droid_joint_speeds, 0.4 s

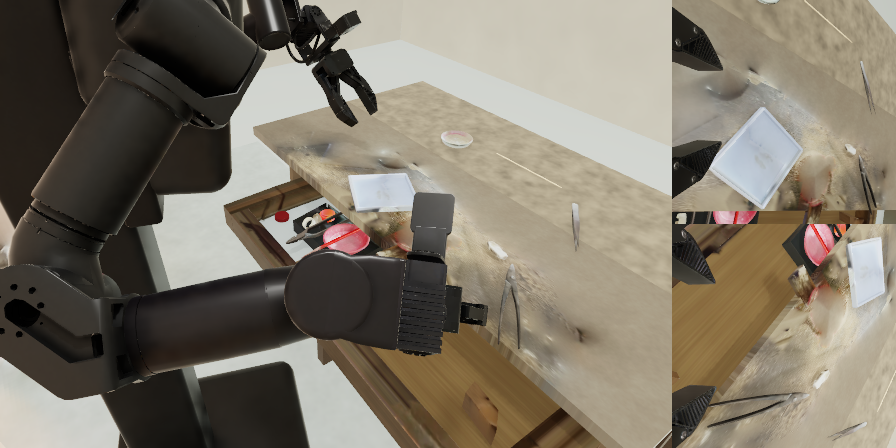R joints 39 -31 -37 -130 1 19 75, 287 -339 72, 39 54 -74, 87 -49 10, 94. L joints 21 35 15 -152 -9 64 -67, 339 221 118, 43 -52 -74, -80 -59 -5, 69. Camera 34 -772 603, 18 77 -61, 97 -23 0

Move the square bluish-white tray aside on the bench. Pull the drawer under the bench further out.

[0.01, -0.33, 0.13, 0.36, 0.01, -0.66, 0.26, 0.15, -0.38, 0.43, -0.49, 0.05, 0.04, 0.02, -0.13, 0.49]
